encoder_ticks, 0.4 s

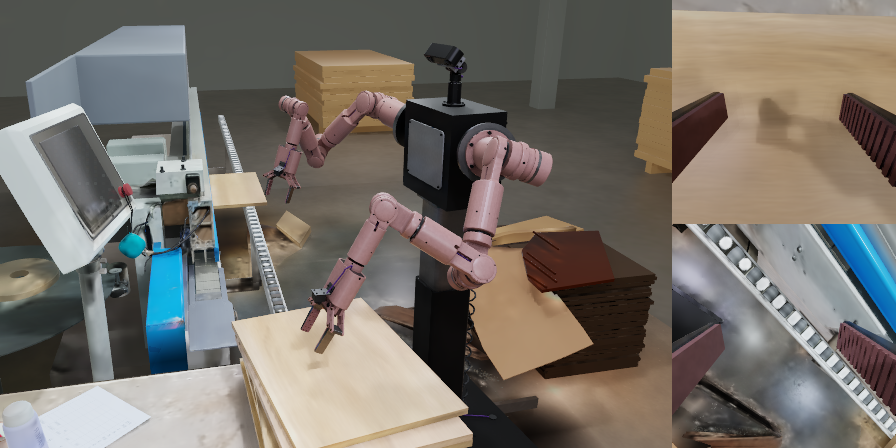R joints -73 54 121 -128 56 135 -16, 392 -438 223, 30 1 -95, 62 -76 18, 81. L joints -112 -66 91 -105 -26 93 -26, 572 515 206, 50 -2 -87, 2 -100 4, 81. Camera 935 1679 923, -32 -88 -34, -94 34 0
1216,2661,3423,588,2681,3580,1865,81,774,1303,3088,851,1751,3111,1749,81

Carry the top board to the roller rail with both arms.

1216,2661,3423,588,2681,3580,1865,81,776,1329,3059,953,1763,2987,1821,81
